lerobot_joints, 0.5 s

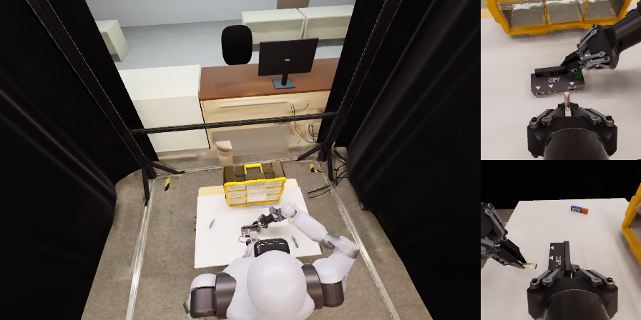R joints -31 53 -24 81 14 -10 -59, 421 -12 49, 0 77 -64, 100 -1 -1, 13. L joints 63 -75 22 -116 -67 41 -79, 333 -10 59, 51 -8 -85, -12 -99 2, 10. Camera -80 74 1383, 63 -3 -78, -9 -100 -3
{"right_j1.pos": -31.3, "right_j2.pos": 52.6, "right_j3.pos": -23.5, "right_j4.pos": 81.3, "right_j5.pos": 14.1, "right_j6.pos": -9.7, "right_j7.pos": -58.6, "right_grip.pos": 14, "left_j1.pos": 63.1, "left_j2.pos": -74.6, "left_j3.pos": 22.1, "left_j4.pos": -116.2, "left_j5.pos": -66.9, "left_j6.pos": 41.4, "left_j7.pos": -79.0, "left_grip.pos": 12}

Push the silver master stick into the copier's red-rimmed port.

{"right_j1.pos": -31.3, "right_j2.pos": 52.6, "right_j3.pos": -23.5, "right_j4.pos": 81.3, "right_j5.pos": 14.1, "right_j6.pos": -9.7, "right_j7.pos": -58.6, "right_grip.pos": 0, "left_j1.pos": 58.3, "left_j2.pos": -81.0, "left_j3.pos": 24.1, "left_j4.pos": -106.5, "left_j5.pos": -73.0, "left_j6.pos": 35.7, "left_j7.pos": -86.3, "left_grip.pos": 8}
